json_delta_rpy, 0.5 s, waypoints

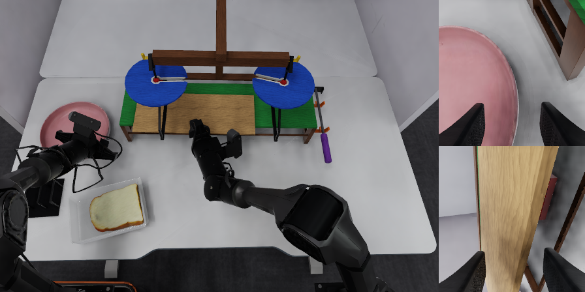R 438 51 107, 89 29 -35, -33 -12 -94, 47. L 430 333 71, 66 -7 -75, -33 -92 -20, 42. Camera 13 6 849, 45 -2 -89, -1 -100 2

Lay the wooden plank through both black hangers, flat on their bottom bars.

{"right": {"position": {"x": -3.4, "y": 2.5, "z": 2.6}, "rotation": {"roll": 0.1, "pitch": -0.1, "yaw": 0.6}, "grip": 0.46}, "left": {"position": {"x": -0.1, "y": 0.0, "z": 0.0}}}
